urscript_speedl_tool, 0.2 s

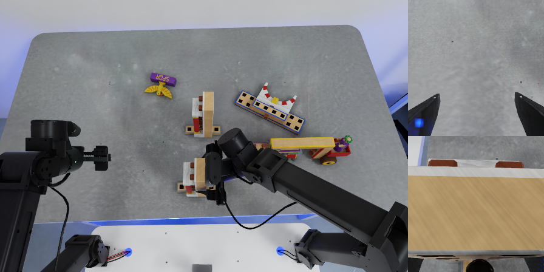R -14 719 193, -70 71 -1, -1 0 100, 77. L -310 649 232, 0 90 43, 100 0 -1, 74. Camera 847, 0 91 41, 100 0 0

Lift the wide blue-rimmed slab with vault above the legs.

speedl(in_tool([-0.006, -0.004, -0.134, 0.00, 0.00, 0.00]), a=5) # right
rq_move(32) # right
speedl(in_tool([0.000, 0.000, 0.000, 0.00, 0.00, 0.00]), a=5) # left
rq_move(39) # left
